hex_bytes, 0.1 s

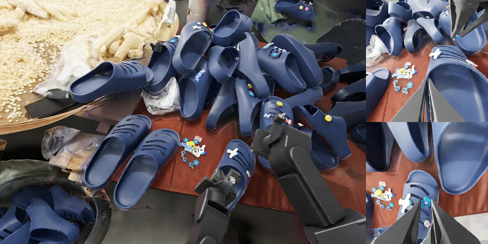R 311 534 239, 1 97 24, 92 9 -37, 22. L 185 569 173, 32 43 85, 89 18 -42, 6. Camera 645, 11 85 52, 99 -12 0

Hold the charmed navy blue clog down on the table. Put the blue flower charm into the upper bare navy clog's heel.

800800800800800800FFF800800800800800800FFF
